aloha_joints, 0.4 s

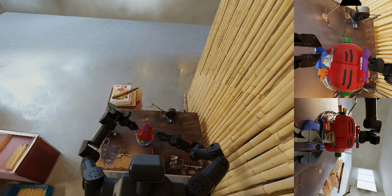R joints -74 -52 135 -82 -71 -51 16, 481 -102 110, 42 88 -21, 90 -43 3, 17. L joints -50 33 -42 -71 2 15 -80, 532 102 121, -1 -67 -74, -100 6 -4, 16. Camera -99 -3 1261, 66 1 -75, 5 -100 2
[-0.872, 0.574, -0.730, -1.241, 0.039, 0.269, -1.399, 0.15, -1.289, -0.902, 2.349, -1.436, -1.248, -0.897, 0.275, 0.15]

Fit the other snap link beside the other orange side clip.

[-0.906, 0.548, -0.750, -1.186, 0.032, 0.255, -1.436, 0.00, -1.305, -0.890, 2.343, -1.416, -1.312, -0.863, 0.383, 0.00]
